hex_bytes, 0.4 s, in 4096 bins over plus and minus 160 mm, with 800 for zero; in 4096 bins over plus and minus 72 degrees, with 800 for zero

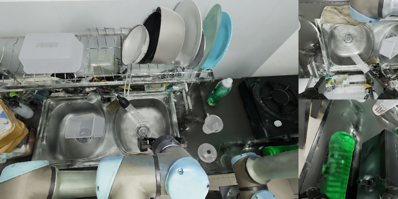R 833 907 181, -49 82 29, -25 -45 86, 88. L 58 601 155, -7 87 48, -100 -5 -6, 87. Camera 1030, 4 89 45, 100 -4 0

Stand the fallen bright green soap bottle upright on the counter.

68B6748367B68258BF000800800800800800800009
